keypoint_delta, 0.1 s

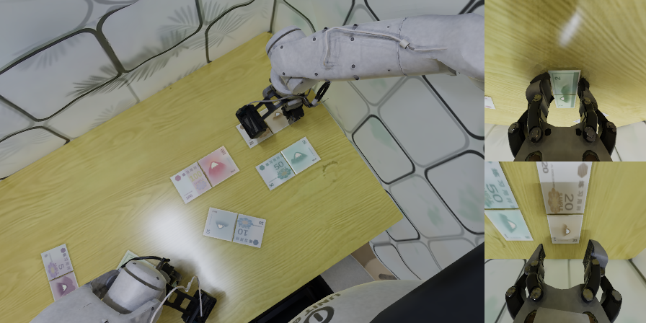R 97 868 339, 0 100 1, -53 -1 85, 77. L -177 899 -67, 0 100 -1, -49 0 -87, 48. Camera 912, 0 97 23, 100 0 0

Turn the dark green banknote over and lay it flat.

R500499500497500504502500497 L500501499503500508496499496
